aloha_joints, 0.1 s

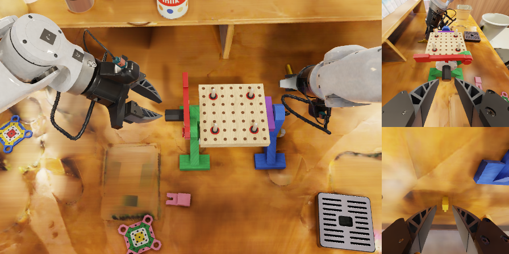R joints 26 -70 -81 -91 -23 1 10, 549 -246 50, 51 1 -86, -4 100 -1, 35. L joints -11 -35 28 -93 -59 10 -53, 424 98 163, -2 -69 -72, -100 1 1, 43. Camera 94 39 784, 42 -1 -91, -4 -100 0
[-0.200, -0.607, 0.486, -1.621, -1.026, 0.171, -0.918, 0.48, 0.454, -1.223, -1.410, -1.588, -0.401, 0.020, 0.167, 0.39]

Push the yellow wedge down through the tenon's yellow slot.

[-0.200, -0.607, 0.486, -1.621, -1.026, 0.171, -0.918, 0.48, 0.423, -1.228, -1.403, -1.559, -0.399, 0.020, 0.161, 0.38]
